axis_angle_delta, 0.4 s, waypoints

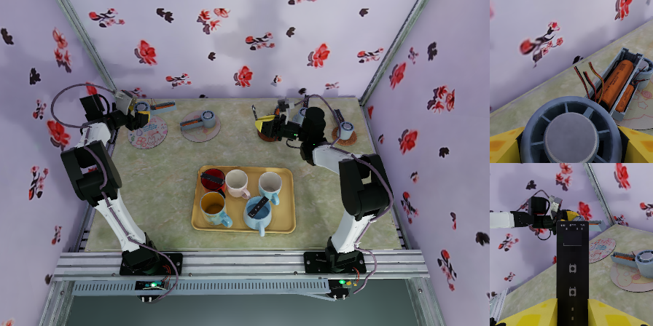R 409 -56 250, 31 95 -1, 83 -28 -48, 19. L 534 385 176, 75 -54 -38, -61 -79 -8, 59. Camera -168 2 960, 51 -1 -86, -1 -100 1

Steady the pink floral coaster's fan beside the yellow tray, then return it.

right position: 0.7 0.4 -5.3; rotation: -0.91 0.02 0.41 15.4; gripper: 0.0
left position: -2.7 -8.1 0.2; rotation: -0.02 -0.19 -0.98 10.8; gripper: 1.9
